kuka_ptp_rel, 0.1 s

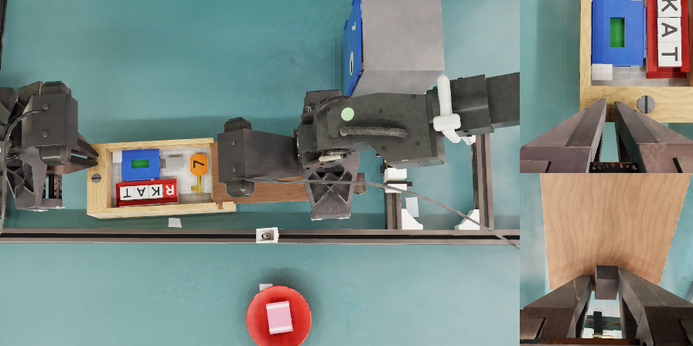R joints 3 18 10 0 65 0, -21 -62 71, 1 -5 -100, 100 6 1, 16. L joints -11 -34 75 24 18 -35, -12 248 75, 4 -54 -84, -100 -6 -1, 5. Camera -162 14 804, 18 1 -98, 1 -100 -1

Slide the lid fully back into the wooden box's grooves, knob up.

R: PTP_REL {A1 -0.02, A2 2.12, A3 -3.50, A4 -0.03, A5 1.49, A6 -0.04}
R: GRIP(9.3)
L: PTP_REL {A1 -0.04, A2 -0.11, A3 0.05, A4 0.00, A5 0.06, A6 -0.03}
L: GRIP(5.6)
